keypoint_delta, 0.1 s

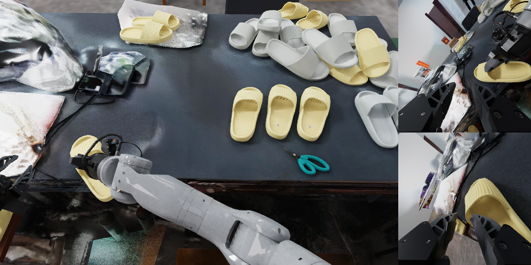R -345 687 394, -74 49 47, 62 76 19, 30. L -420 551 310, 5 41 91, 63 69 -35, 30. Camera 771, 0 81 59, 100 0 0

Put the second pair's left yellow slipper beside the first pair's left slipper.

R485512511503505501498498499 L500500500503503498497497502
